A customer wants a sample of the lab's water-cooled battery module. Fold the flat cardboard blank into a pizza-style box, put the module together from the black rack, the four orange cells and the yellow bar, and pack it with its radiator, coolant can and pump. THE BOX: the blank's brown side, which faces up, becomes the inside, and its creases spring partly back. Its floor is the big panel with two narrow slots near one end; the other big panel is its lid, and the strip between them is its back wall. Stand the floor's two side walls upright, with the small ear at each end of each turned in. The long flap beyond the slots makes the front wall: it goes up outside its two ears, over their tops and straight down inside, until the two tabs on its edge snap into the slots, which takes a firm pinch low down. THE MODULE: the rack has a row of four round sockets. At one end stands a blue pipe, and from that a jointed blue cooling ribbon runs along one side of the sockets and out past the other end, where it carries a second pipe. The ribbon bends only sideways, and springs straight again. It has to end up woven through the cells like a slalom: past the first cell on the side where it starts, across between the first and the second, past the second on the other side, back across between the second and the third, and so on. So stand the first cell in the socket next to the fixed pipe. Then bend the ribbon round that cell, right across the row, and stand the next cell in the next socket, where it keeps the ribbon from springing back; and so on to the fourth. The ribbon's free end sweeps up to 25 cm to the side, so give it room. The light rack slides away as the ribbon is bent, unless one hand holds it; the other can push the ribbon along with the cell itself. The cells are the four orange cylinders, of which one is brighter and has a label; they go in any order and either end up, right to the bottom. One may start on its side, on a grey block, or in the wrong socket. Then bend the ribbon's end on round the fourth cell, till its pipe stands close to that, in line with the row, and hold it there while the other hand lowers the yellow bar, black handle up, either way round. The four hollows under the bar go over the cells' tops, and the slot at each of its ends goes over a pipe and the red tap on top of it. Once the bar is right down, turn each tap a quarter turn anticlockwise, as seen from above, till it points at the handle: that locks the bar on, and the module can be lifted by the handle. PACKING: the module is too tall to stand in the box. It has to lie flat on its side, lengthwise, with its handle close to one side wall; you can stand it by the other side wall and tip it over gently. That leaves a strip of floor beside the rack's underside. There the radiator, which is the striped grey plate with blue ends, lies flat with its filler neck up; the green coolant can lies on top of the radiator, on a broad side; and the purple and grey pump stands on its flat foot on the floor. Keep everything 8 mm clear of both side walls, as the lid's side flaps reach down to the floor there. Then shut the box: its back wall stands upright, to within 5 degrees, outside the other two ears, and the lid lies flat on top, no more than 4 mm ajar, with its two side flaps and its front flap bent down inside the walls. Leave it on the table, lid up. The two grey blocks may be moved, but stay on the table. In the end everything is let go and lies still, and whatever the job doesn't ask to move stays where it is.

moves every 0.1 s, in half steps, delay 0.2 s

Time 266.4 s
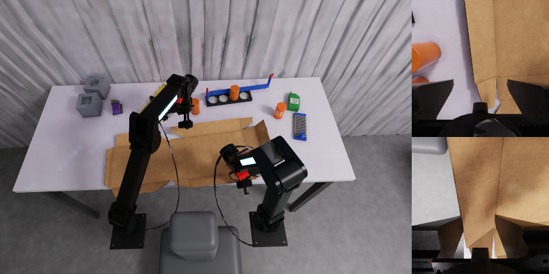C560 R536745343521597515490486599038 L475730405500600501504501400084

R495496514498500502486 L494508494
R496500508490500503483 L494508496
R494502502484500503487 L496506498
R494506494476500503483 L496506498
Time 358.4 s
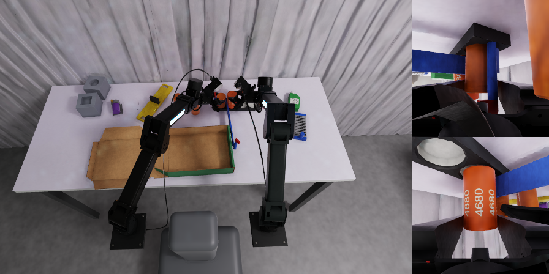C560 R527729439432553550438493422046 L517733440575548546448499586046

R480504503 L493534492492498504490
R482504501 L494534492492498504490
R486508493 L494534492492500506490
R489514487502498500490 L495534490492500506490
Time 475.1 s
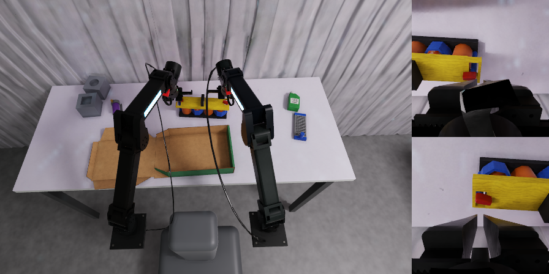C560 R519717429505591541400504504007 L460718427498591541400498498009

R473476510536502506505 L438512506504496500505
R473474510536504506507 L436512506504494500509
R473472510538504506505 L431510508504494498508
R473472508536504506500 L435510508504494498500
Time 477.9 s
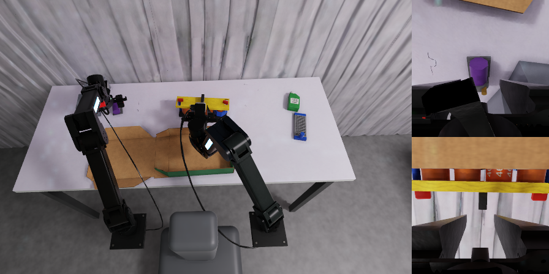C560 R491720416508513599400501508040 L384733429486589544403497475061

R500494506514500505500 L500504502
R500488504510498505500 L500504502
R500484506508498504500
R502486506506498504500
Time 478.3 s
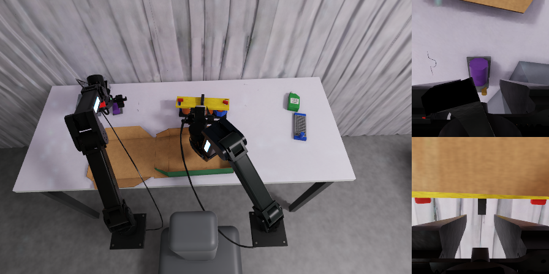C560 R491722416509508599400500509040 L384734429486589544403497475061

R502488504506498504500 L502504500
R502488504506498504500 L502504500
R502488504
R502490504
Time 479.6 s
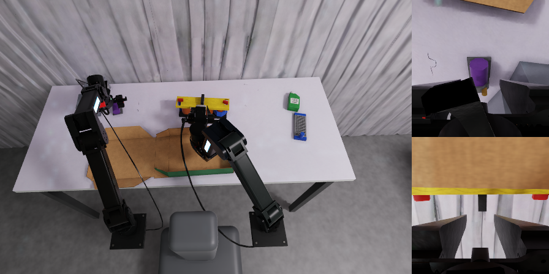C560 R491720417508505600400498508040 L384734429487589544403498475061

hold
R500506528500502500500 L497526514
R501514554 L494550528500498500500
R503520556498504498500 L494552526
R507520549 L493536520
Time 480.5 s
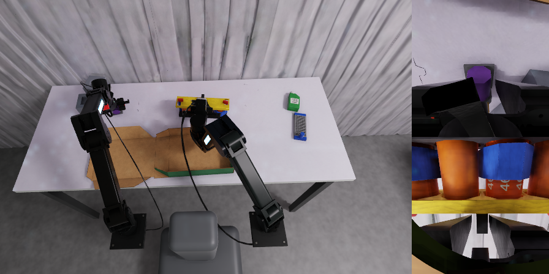C560 R491723429509505599400498509014 L382745434487589544403498475034

R504506502498500500487 L498502500500498500467
R502506502498500500487 L498502500500498500467
R502506502
R502506502 L498504500
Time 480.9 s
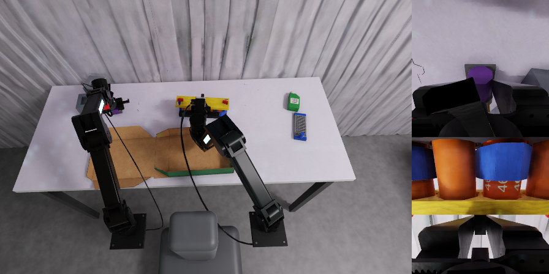C560 R491723430510505599400498510014 L382745435487589544403498475034

R502500502 L498502500
R502496502 L500500500
R502474502502500502490 L500478498
R500450502504500504490 L498458498
R500428502508500506490 L500426496
R502408504514502507490 L498396502
R502386506517502511490 L506406492506510502490
R498370508519502515490 L517432479504520502490
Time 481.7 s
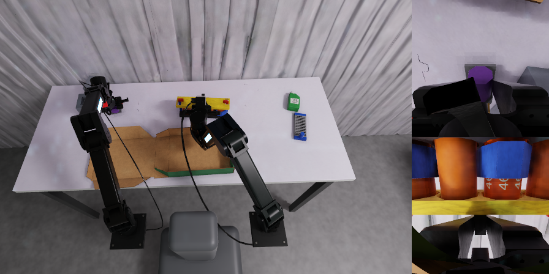C560 R491722429509510599400501509014 L383739433487590542403498474034

R495354512511498517490 L528466468500532502490
R495354512501494516490 L530478464502538502490
R498384508503496514490 L519480481504528502490
R496402500499496512490 L521476483508530500490
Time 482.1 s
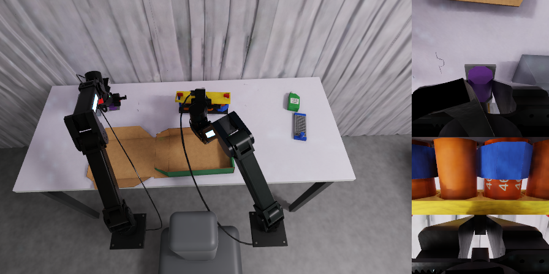C560 R491710430508514599400501508014 L387730428493590542401498488034

R491408491489494511490 L526478472506536502490
R485416475481494511490 L534476464506542500490
R482422465481496513490 L534476466508544500490
R477440456479496513490 L536476466506546500490
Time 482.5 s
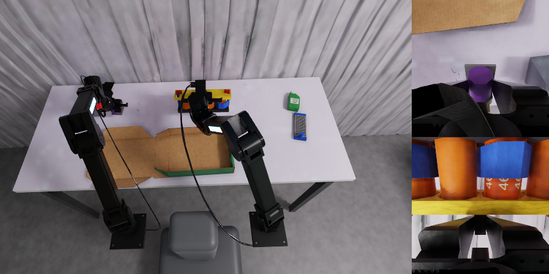C560 R491703427504533594400502503014 L392729419503590543401498511034

R475454452477496511490 L536476464506546500490
R477456452475496511490 L538478460506546500490
R479450457477498511490 L541480458504546500490
R480452461479500509490 L541480458504546498490
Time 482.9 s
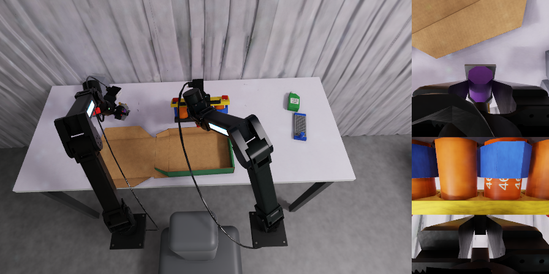C560 R488704415500557582400503498014 L399727411515590541408498539034

R480460461479500509490 L541480458504546498490
R486482465480500507490 L541480456504546498490
R490500469484500507490 L541482454502546498490
R493514476486502505490 L543482455502546496490
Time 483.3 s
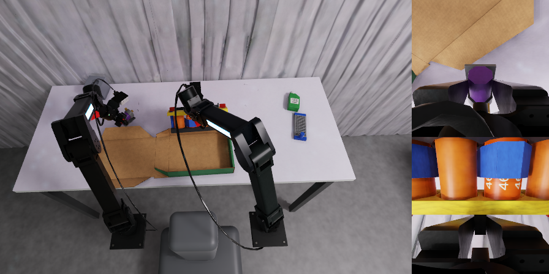C560 R485705406498573568400501495014 L404726403524590536420497560034

R493524478486504505490 L545482453502546496490
R495534476484502503490 L547480453502546496490
R496536474484502503490 L547480453502546496490
R493510490494502504490 L532484470502530494490
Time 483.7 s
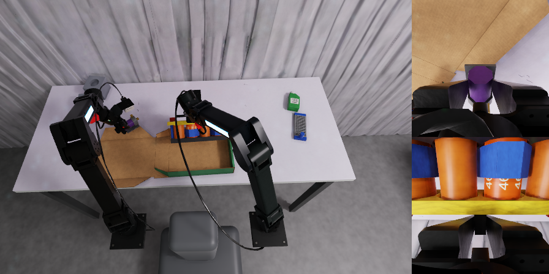C560 R485714399498584554400501495014 L410725394533590528439497579034

R490506493496502504490 L532484470502530494490
R490510493496502504490 L536482462502536494490
R492502498 L532484468500528494490
R494488502 L532484470500526494490
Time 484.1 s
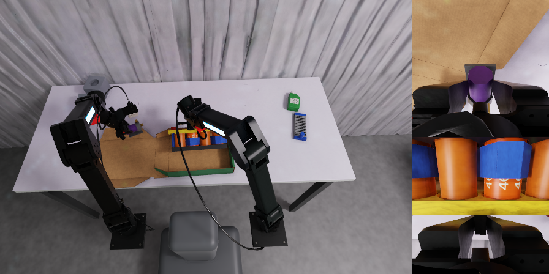C560 R486723394499590544400501495014 L415724387538590521458497591034

R491474511508502504490 L532484468500526496490
R491470515508502504490 L532482466500528494490
R491470515508502504490 L523486477500518494490
R491472515510502505490 L521486479500514494490
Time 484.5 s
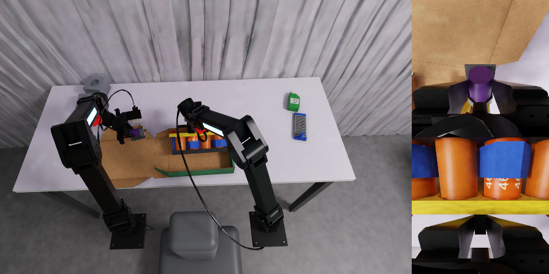C560 R486726392500591540400502496014 L419723381541590513476497597034

R491472513510502505490 L521486479500514494490
R491472515510502505490 L521484479500514494490
R491472515510500505490 L521486479498514494490
R491472515510500505490 L521486481498512494490
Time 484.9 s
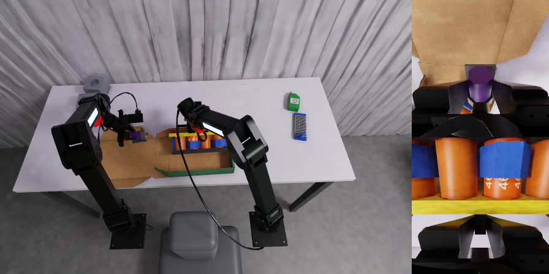C560 R486726392499592540400501496014 L421723379542590510483496598034

R491472513510502505490 L521486479498512496490
R491472513508502504490 L519486481500512496490
R491472513508502504490 L515486485498508496490
R491472513510500505490 L511488491
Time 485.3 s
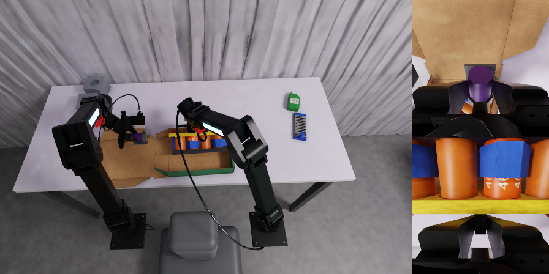C560 R486726392499591540400501496014 L423722377543590507491496599034

R491472515510500505490 L508488493
R491472515510502505490 L508488494
R491472515510502505490 L506490492
R491472515510502505490 L506490492
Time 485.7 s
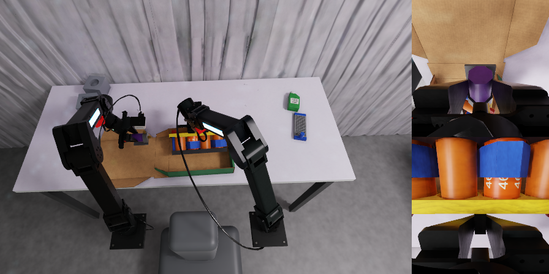C560 R486726391499592540400501496014 L423722376543590506493497600034

R491470515510500505490 L508490493
R491472515510500505490 L508490493
R491472515510502505490 L508490493
R491472515510502505490 L508490493
R491472515510502505490 L508490493
R491470515510500505490 L506490494
R491470515510500505490 L504492498
R491472513508502504490 L504496500
R493474514508502504490 L502496500
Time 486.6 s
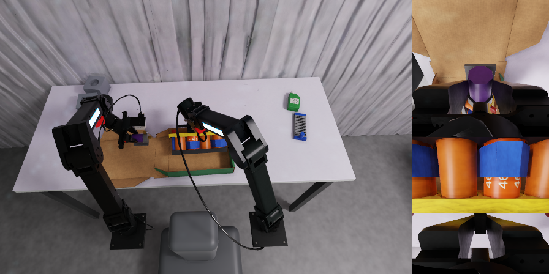C560 R486726392499591540400501496014 L424721375544590505493498600034

R493474514508500504490 L502496500
R493476512508500504490 L504496500
R493476512508502504490 L504496500
R493476512508502504490 L502496500
R493476512508500502490 L502496500
R495476512508500502490 L502496500
R495476512508500502490 L504496500
R493476512508500502490 L504496500
R493476512508500502490
R495476512508500502490
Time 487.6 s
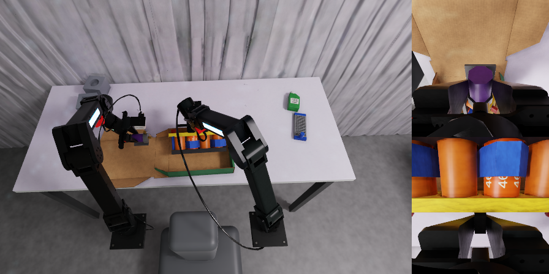C560 R486725392499591541400501496014 L424721375544590505493498600034

R498494502492500502490
R500512494476500499490
R503528486464500498490
R507534476460500496490
R505526480470500496490
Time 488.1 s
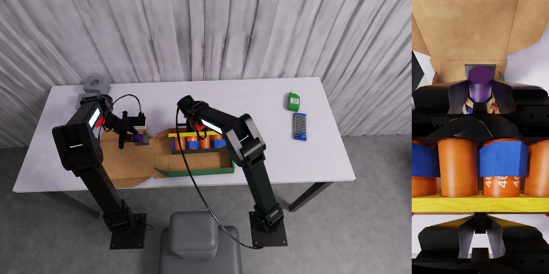C560 R486728392499595532400501496014 L424721375544589505493498600034

R501516486480498499490
R501516486484498499490
R501520484484498499490
R501524482482498499490
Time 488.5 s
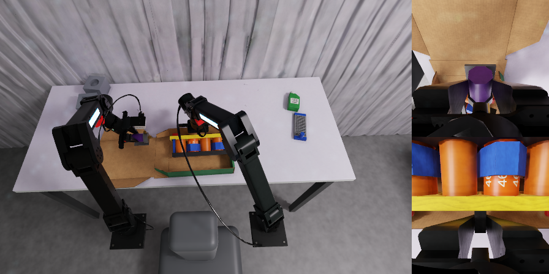C560 R486732391501598517400502496014 L424721375544589505493498600034

R501526478480498499490
R501530476476498499490
R502534474472498496490
R502538474470498496490
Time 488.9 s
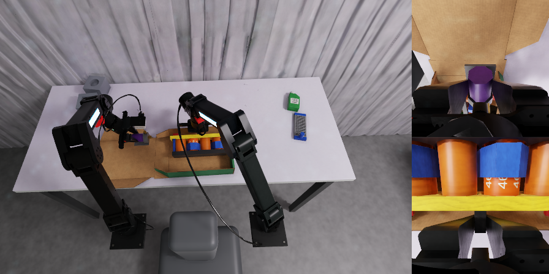C560 R486735392501599513400502496014 L424721375544589505493498600034

R502538474468498496490
R502532470474498496490
R504528472478498497490
R504524474478498497490
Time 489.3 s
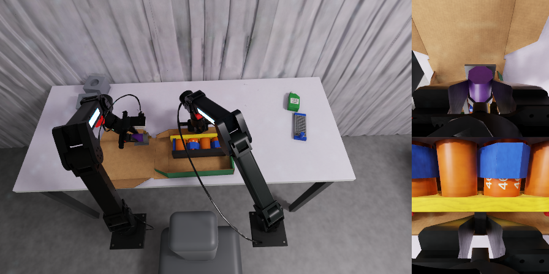C560 R486739393502600501400502496014 L424721375544589505493498600034

R503524476478498497490
R505524476478498497490
R507524480478498497490
R507524482482498497490
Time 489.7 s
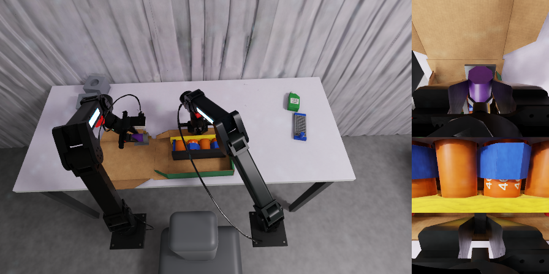C560 R486742392502600493400502496014 L424721375544589505493498600034

R507522484488498497490
R507520486490498497490
R507520486492498498490
R507520488492498498490
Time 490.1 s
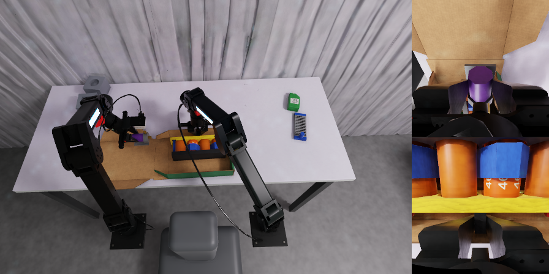C560 R486742392503599487400502496014 L424721375544589505493498600034

R507520488494498498490
R507520488494498498490
R507520488494498498490
R507520488492498498490
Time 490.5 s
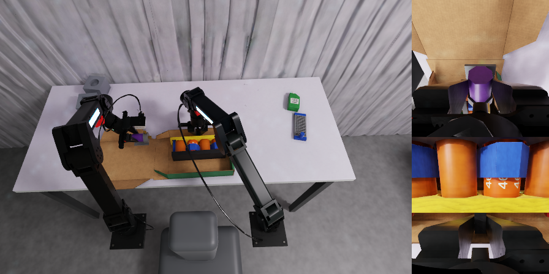C560 R486742392502599486400502496014 L424721375544589505493498600034

R507520488492498498490
R507520488494498498490
R507520488494498498490
R507520488494498498490
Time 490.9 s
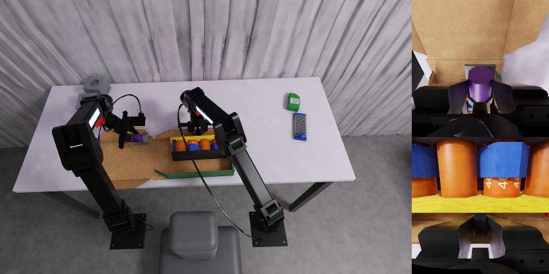C560 R486742392502599486400502496014 L424721375544589505493498600034

R507516486494498498490
R505514486494498498490
R505514484492498498490
R503512482492498498490
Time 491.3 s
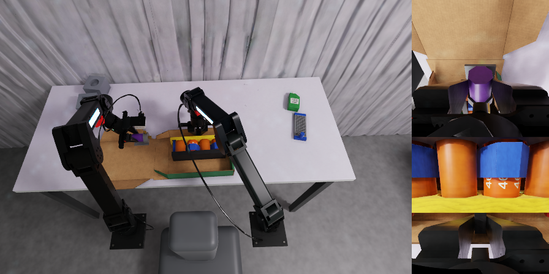C560 R486742391502599486400502496014 L424721375544589505493498600034

R501512480492500498490
R499512476492500498490
R499514478492500498490
R499516478492498498490
R501518480492500498490
R501522482492500496490
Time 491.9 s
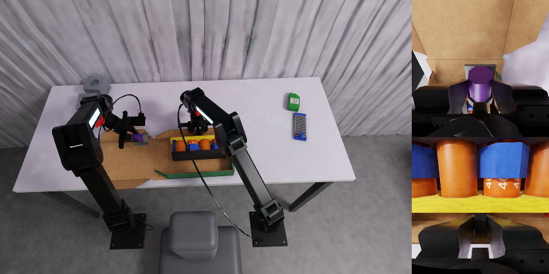C560 R486742391502599487400502496014 L424721375544589505493498600034

R501522482492500496490
R501520482492500498490
R501520480492500498490
R501520480492500496490
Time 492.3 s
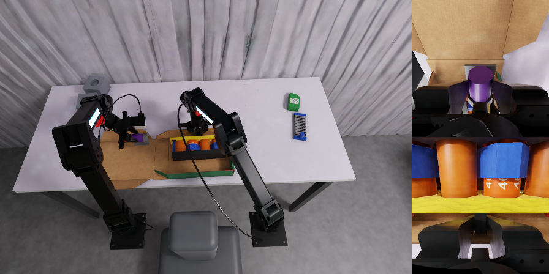C560 R486742391502599487400502496014 L424721375544589505493498600034

R501520480492500496490
R501520480492500498490
R501520482492500498490
R501520480492500496490
R501518480492500498490
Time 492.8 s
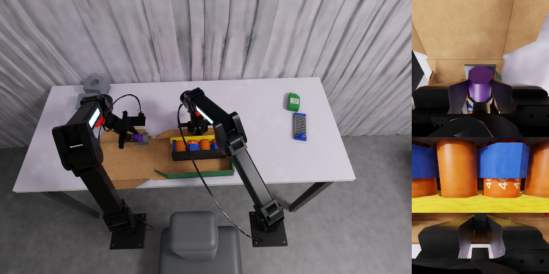C560 R486742391502599487400502496014 L424721375544589505493498600034

R501516480492500498490
R499514478490498497490
R499512476490498497490
R496512472490500497490
R494512470490500497490
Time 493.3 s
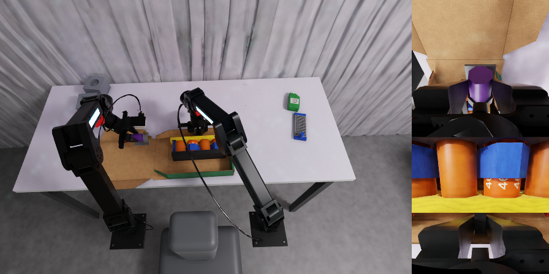C560 R486742391502599487400502496014 L424721375544589505493498600034

R494514470490500497490
R494516470490500497490
R496520474490500497490
R496522474490500497490
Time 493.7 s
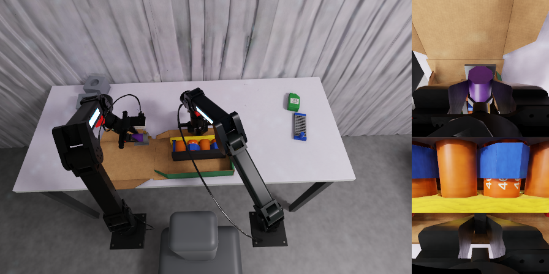C560 R486742391503599488400502496014 L424721375544589505493498600034

R496522474490500497490
R496522474490500497490
R496520474490500497490
R496522474490500497490
R496522474490500497490
R496520474490500497490
R496520474490500497490
R496522474490500497490
R496518474490500497490
R496516474490500497490
R494514472490500497490
R492512469490500497490
R490514465488500497490
R488514461488500499490
R488514463488500499490
R490518465488500497490
R492520467488500497490
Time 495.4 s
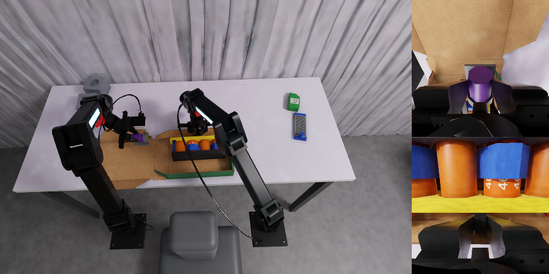C560 R485742391503599488400502496014 L424721375544589505493498600034

R494522470490500497490
R494522470490500497490
R494522470488500497490
R494522472488500497490
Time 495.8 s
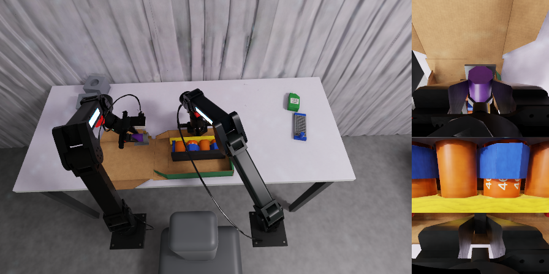C560 R485742391503599489400502496014 L424721375544589505493498600034

R494522470488500497490
R494522470490500497490
R494522472490500497490
R494522472488500497490
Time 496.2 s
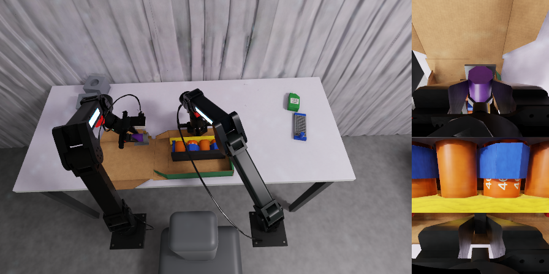C560 R485742391503599489400502496014 L424721375544589505493498600034

R494522470488500497490
R494522470488500497490
R494522472490500497490
R494520474490500497490 L523488485
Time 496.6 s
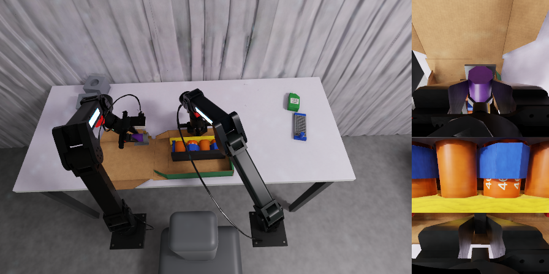C560 R485742391503599489400502496014 L424721375544589505493498600034

R495518476490500499490 L546476473
R495516478492500500490 L558468465
R497514480492500500490 L560482464
R497512482492500500490 L563494460
R499510482492500500490 L564498462500498498490
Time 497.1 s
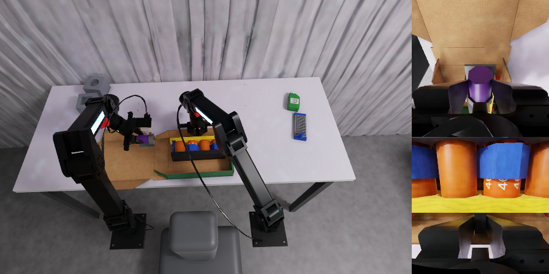C560 R485742391503599489400502496014 L433716370544590505494497600034

R499510482492500500490 L562498466
R497510482494500500490 L562500468
R497510484494500500490 L564502466
R499510484492500498490 L539500480
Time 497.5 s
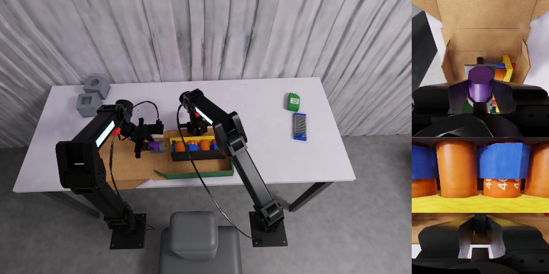C560 R485742391503599489400502496014 L445715361545589504495498600034

R499510484492500498490 L537512484
R499510482494500498490 L545526479502496498490
R499510482494500498490 L552530473
R499510484494500498490 L543540481
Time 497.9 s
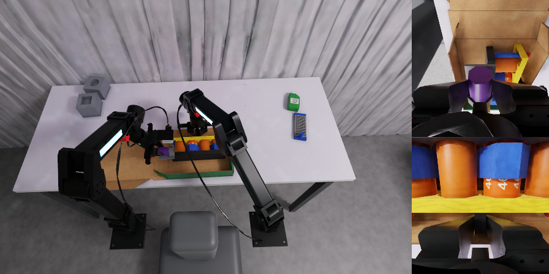C560 R485742391503599489400502496014 L455717355546589504494498600034

R499510484494500498490 L539552488
R499510484494500498490 L528548494
R499510484492500498490 L514546505
R499510484492500498490 L501550512
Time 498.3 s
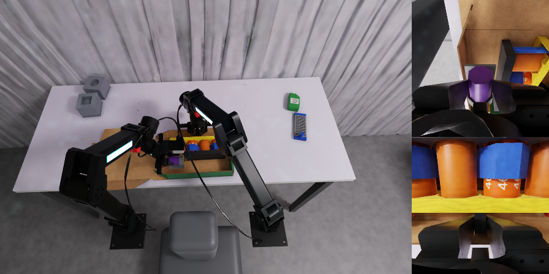C560 R485742391503599489400502496014 L464726348546589503494500600034

R499510484494500498490 L497554510
R499510482494500498490 L497554510
R499510484494500498490 L497548512
R499510484494500498490 L497542512
